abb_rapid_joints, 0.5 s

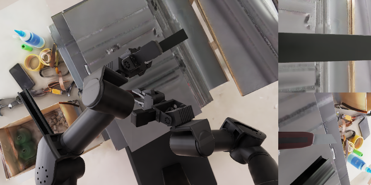R joints -17 -17 49 -132 49 73 61, 416 15 306, 53 50 -69, 85 -36 39, 26. L joints -69 16 -66 -91 19 67 -46, 534 -62 345, 20 -50 -84, -98 -17 -14, 37. Camera 395 -21 1116, 3 3 -100, -35 -94 -4
T_ROB_R: MoveAbsJ [-17.1,-16.9,49.0,-132.0,49.1,73.4,61.4], vmax, fine, tool0;
T_ROB_R: g_MoveTo 25.6;
T_ROB_L: MoveAbsJ [-68.9,16.2,-65.5,-90.6,19.2,67.4,-46.2], vmax, fine, tool0;
T_ROB_L: g_MoveTo 36.8;

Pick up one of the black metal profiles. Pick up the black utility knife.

T_ROB_R: g_MoveTo 12.4;
T_ROB_L: MoveAbsJ [-74.6,15.9,-82.0,-70.1,14.4,45.0,-64.1], vmax, fine, tool0;
T_ROB_L: g_MoveTo 24.6;
